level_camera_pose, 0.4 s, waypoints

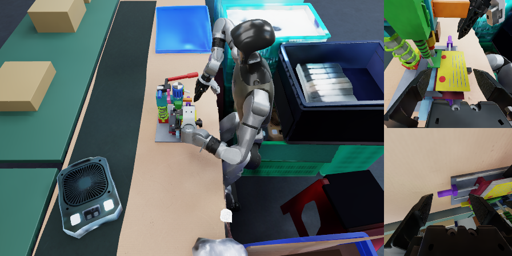R 20 887 890, -43 89 -15, -7 -20 -98, 69. L -10 866 724, 0 50 86, 100 0 0, 82. Camera 948, 0 79 61, 100 0 0
R505722473457589485493480402069 L498717431500550586600500500082

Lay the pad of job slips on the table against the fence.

R505722473457589485493480402070 L499714431496550586600500504082
